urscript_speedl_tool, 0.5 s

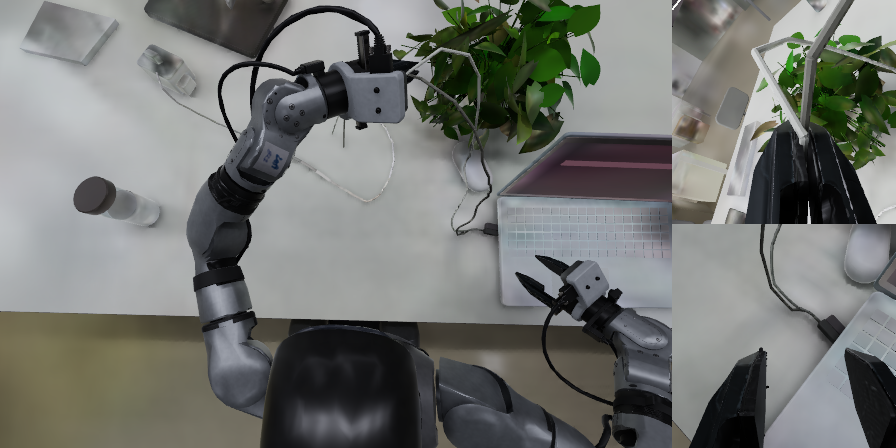R 333 593 18, -49 62 61, 78 0 63, 43. L 80 362 258, 87 24 43, 14 71 -69, 3. Camera 732, -4 98 17, 100 4 0

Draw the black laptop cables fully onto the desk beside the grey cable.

speedl(in_tool([0.000, 0.000, 0.000, 0.00, 0.00, 0.00]), a=5) # right
rq_move(114) # right
speedl(in_tool([-0.200, 0.121, -0.159, -0.20, -0.08, 0.01]), a=5) # left
rq_move(254) # left
